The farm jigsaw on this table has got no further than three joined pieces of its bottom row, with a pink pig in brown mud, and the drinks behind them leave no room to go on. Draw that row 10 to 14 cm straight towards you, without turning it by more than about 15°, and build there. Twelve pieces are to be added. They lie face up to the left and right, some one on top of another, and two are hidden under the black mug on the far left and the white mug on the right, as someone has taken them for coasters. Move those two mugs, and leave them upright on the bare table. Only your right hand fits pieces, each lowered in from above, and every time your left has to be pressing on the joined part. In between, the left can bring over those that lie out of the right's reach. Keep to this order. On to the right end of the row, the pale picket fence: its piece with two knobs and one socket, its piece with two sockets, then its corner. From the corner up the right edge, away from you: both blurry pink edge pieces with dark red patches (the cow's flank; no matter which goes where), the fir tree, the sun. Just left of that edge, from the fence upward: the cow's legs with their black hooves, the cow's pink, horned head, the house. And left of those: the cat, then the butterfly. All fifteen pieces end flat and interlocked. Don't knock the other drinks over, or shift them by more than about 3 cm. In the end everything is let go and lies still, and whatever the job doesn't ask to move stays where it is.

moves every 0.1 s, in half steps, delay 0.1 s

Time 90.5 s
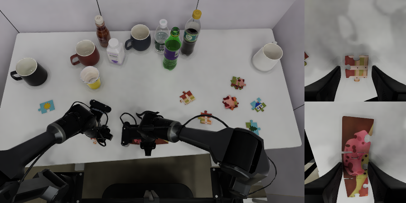C570 R503715289497600501500499600044 L456712292497600500591502458056

R511506508497500493500
R510504507497500495500
R511504508
R511504508
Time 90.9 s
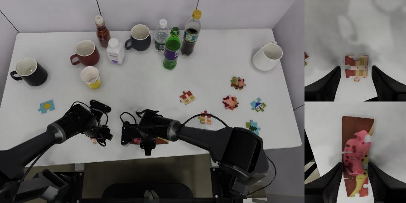C570 R503715289498600500501500600044 L456712292497600500591502458056

R500500500500500500500
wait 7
R502500499498500496514 L502514499
R504500498498500492513 L502528499500502500500
R502500499498500492507 L501526497
L500522496
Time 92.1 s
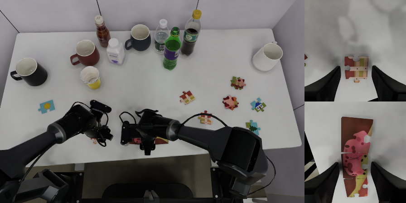C570 R503715289499600499501501600056 L456713292498600500591502458056

R503486501 L498514496
R503470501 L498512496
R520460506 L498510496
R534452515501502502500 L498510496
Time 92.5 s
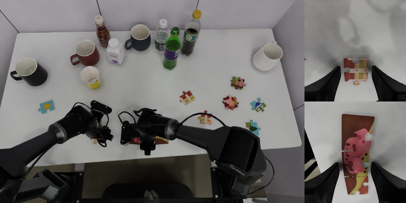C570 R504714288502600498501502600056 L456714292498600500591502458056

R552456526 L498508496
R571468533504504503500 L499506498
R568478528
R569482529503504501505
